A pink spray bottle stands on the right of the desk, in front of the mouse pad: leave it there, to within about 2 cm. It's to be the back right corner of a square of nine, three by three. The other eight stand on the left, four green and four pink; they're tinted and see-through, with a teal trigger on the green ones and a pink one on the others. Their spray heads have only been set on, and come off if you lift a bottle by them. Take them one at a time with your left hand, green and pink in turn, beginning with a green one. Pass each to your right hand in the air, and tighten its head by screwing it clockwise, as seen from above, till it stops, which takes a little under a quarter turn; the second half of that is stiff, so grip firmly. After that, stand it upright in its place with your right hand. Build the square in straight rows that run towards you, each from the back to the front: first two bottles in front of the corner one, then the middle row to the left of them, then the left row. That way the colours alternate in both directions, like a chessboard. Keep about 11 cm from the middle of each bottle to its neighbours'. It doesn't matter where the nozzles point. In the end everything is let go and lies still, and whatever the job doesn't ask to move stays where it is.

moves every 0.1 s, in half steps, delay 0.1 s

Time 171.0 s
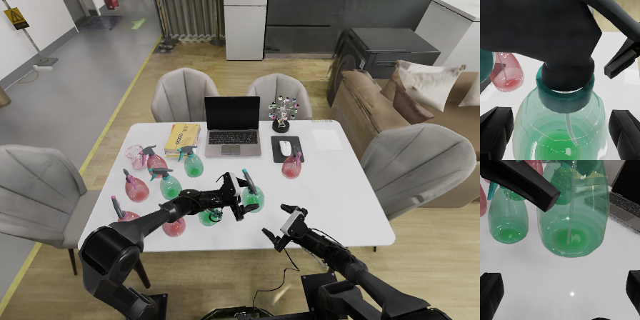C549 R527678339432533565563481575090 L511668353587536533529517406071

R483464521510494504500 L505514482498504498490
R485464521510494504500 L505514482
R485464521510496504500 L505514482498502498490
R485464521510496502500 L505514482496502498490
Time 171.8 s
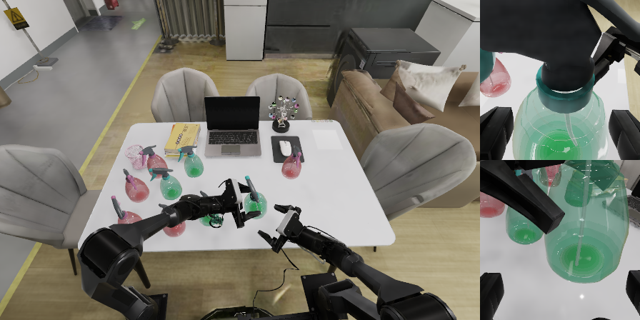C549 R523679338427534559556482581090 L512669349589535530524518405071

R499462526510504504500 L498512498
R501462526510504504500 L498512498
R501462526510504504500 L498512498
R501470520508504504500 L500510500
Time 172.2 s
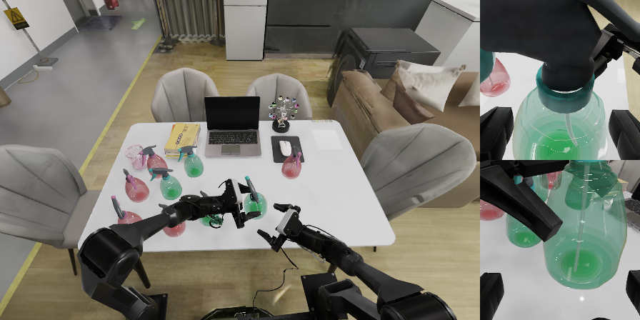C549 R523676339426532559556481581090 L512669349589535529524518405071

R501482514506504502500 L500508500
R504490508 L500506500
R504494504 L500504500
R502496502
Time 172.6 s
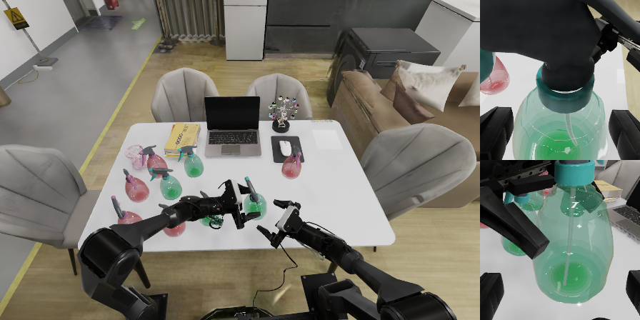C549 R523675340426530560557481580090 L512669348589535530525517405071

hold
hold
hold
hold
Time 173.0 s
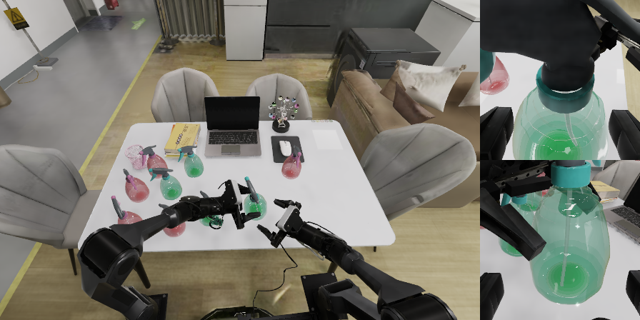C549 R523674341427530561558480579090 L512669348589535530525517405071

hold
R483506521498500500500
R466512542496500500500
R456520550
R452524548
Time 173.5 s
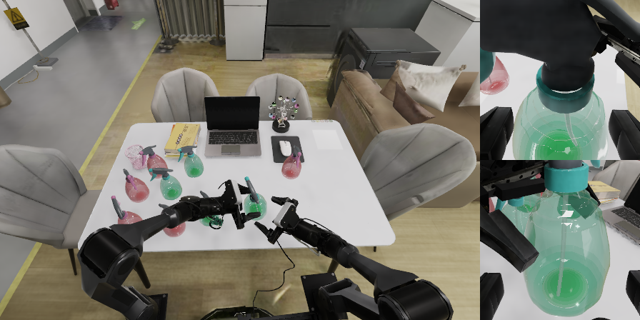C549 R519676346427531561558481579090 L512670348589535529525516405071

R460520534
R469512525
R479504513
R486498505
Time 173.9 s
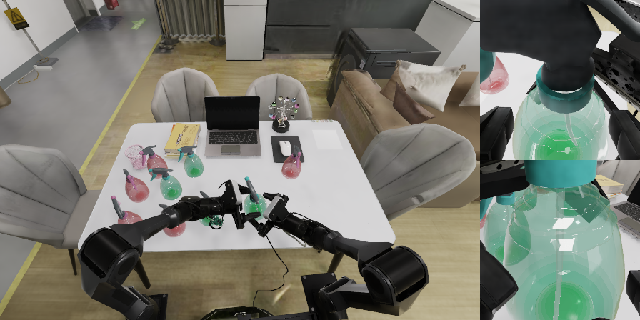C549 R514679351428533562559482579090 L512670348589535529525516405071

R490494502
R492492500504496502500
R492492498504496502500
R492492496504494502500
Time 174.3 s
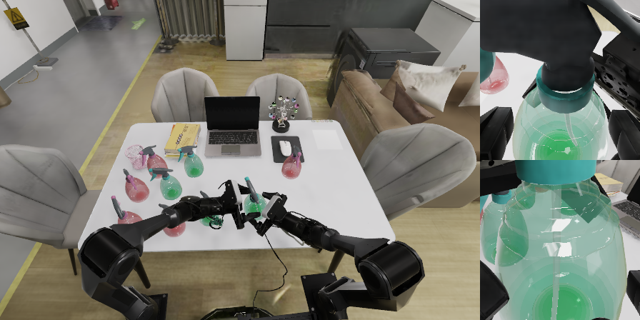C549 R514680352429533562559482579090 L512670348589535529525516405071

R492490496504494502500
R492492496504496502500
R494494496502496502476
R496496498502498502476
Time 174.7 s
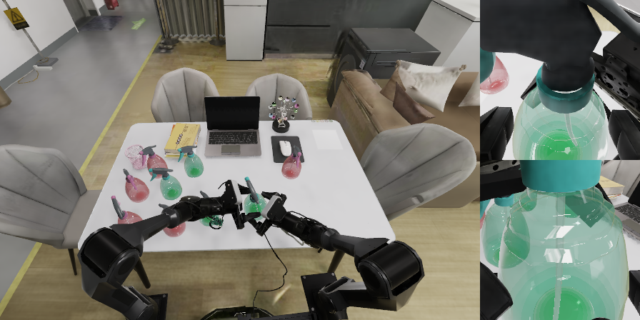C549 R513679351427532561558481579082 L512670348589535530525516405071

R500498498500498502485
R500498498500498500486
R500496500500500500486
R500498500502500500486
